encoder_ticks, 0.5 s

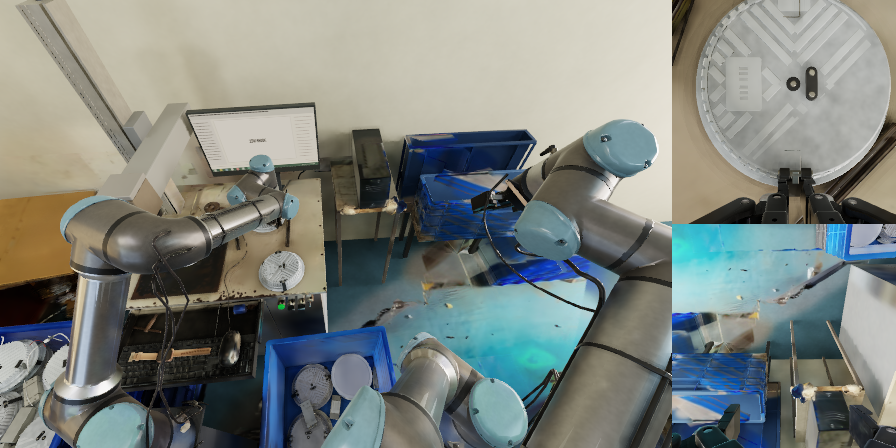R joints 44 -127 111 -94 -70 -42, 370 -448 431, 48 0 -88, 1 100 0, 87. L joints 61 -47 77 -119 -90 107, 703 149 34, 0 -1 -100, 70 -72 0, 13. Camera -69 -67 928, 65 -2 -76, -5 -100 -2
2547,600,3307,974,1249,1573,87,2744,1511,2920,690,1023,3264,13

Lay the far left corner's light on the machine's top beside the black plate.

2547,600,3307,974,1249,1573,87,2744,1515,2927,678,1023,3257,30
